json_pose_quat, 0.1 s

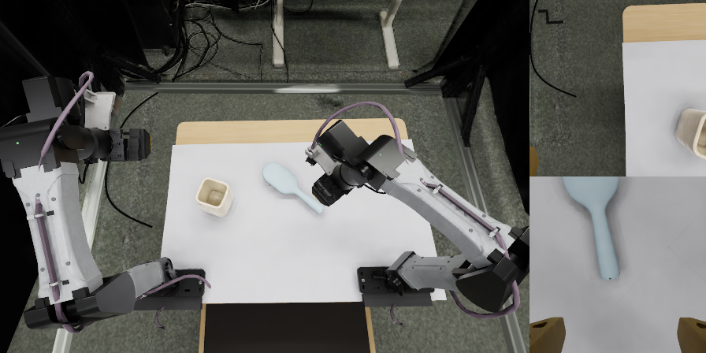R 221 -125 191, 18 13 -98, 67 -75 2, 62. L 275 352 323, 47 -1 -88, -2 -100 0, 94. Camera -37 34 900, 37 1 -93, -1 -100 -1
{"right": {"position": [0.221, -0.125, 0.191], "rotation": [0.030, -0.928, -0.356, -0.108], "gripper": 0.062}, "left": {"position": [0.275, 0.352, 0.323], "rotation": [0.002, 0.970, -0.011, 0.242], "gripper": 0.094}}

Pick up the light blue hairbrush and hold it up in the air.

{"right": {"position": [0.218, -0.102, 0.169], "rotation": [0.033, -0.916, -0.388, -0.096]}}
